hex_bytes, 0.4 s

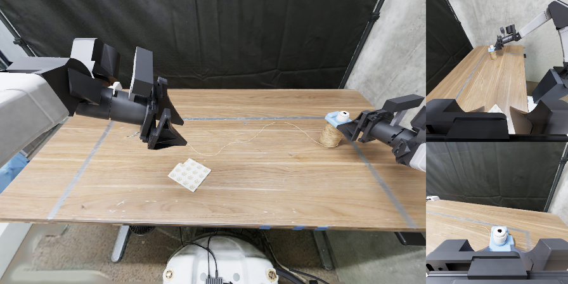R 448 418 453, -29 20 94, 96 1 29, 49. L -82 291 302, 85 46 24, 20 13 -97, 59. Camera 533, -1 73 68, 100 2 0

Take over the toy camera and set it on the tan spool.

8007FD80A800800800E8C800800800800800800328
